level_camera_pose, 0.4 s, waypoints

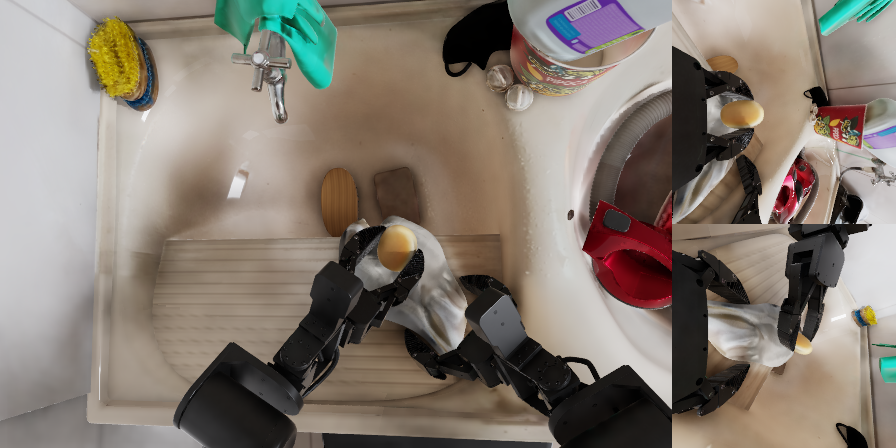R -6 891 -29, -60 70 39, 71 23 67, 105. L -53 846 55, 48 60 64, 83 -8 -55, 54. Camera 850, -16 98 10, 99 16 0
R499723243440570539571523567105 L487712264548560564583492445054

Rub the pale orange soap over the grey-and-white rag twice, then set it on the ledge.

R499722243440570539571523567065 L486713263547562563583492445013
